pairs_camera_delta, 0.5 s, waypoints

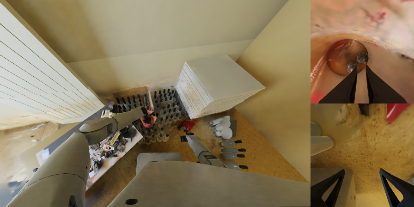R 368 451 1080, -2 51 86, 100 0 2, 89. L -73 206 986, 25 63 74, 38 64 -67, 20. Base. Camera 1003, 1 -51 -86

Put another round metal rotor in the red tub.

R: position x=+0 y=+0 z=+0 grip=-1 | L: position x=+11 y=-18 z=-52 rotation rx=-1.1 ry=+0.8 rz=+0.4 grip=+1 | base forward=+0 left=+0 turn_left=+0.0
